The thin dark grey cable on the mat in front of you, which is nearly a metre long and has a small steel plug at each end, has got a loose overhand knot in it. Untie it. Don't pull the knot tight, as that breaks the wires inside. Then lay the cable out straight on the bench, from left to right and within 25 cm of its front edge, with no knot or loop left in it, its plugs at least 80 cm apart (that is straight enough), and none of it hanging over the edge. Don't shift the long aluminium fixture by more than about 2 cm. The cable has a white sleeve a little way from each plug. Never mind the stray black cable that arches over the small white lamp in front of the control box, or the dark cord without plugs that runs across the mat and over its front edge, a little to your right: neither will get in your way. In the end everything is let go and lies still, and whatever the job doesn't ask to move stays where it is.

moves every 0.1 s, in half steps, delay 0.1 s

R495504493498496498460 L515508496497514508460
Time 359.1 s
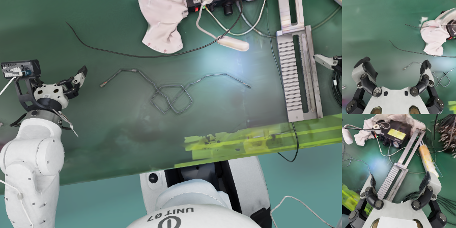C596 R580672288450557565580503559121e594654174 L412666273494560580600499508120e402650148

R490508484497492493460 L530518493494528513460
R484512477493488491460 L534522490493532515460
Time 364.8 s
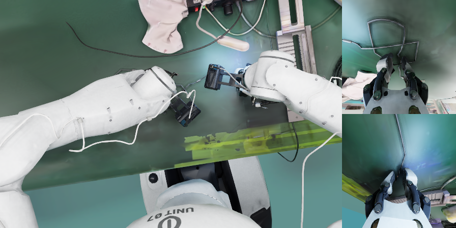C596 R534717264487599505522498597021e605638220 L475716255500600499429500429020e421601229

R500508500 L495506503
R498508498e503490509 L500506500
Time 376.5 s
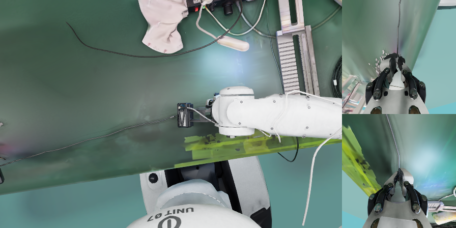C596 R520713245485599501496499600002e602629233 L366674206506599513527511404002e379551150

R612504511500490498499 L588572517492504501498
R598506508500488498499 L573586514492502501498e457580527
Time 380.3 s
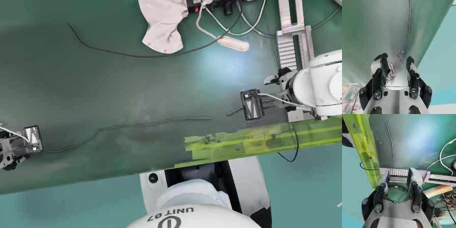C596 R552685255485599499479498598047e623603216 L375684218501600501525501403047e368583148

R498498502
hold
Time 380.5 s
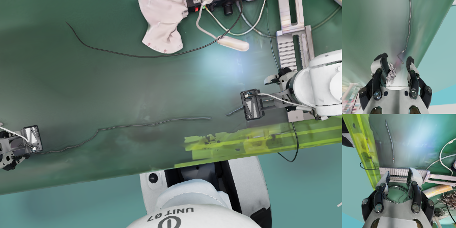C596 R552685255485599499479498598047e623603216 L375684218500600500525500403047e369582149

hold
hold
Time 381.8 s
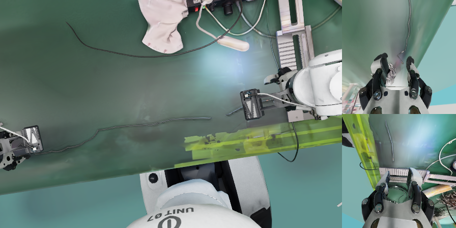C596 R552685256485599499479498598047e623603216 L375684218500600500525500403047e368582149

done
